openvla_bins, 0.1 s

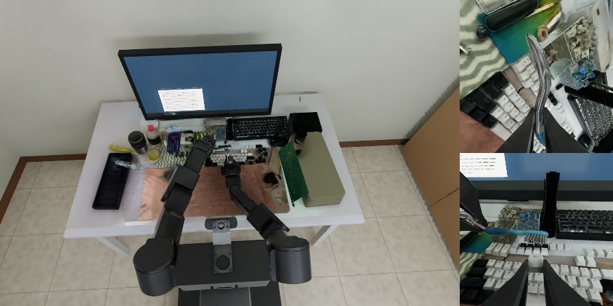R -8 23 1440, -15 -75 64, 99 -12 8, 16. L -107 -34 1459, 12 -1 99, 41 -91 -6, 10. Camera 1294, -1 -55 -84

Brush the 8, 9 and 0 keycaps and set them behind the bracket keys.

130 128 128 128 128 128 28 128 128 128 128 128 128 0
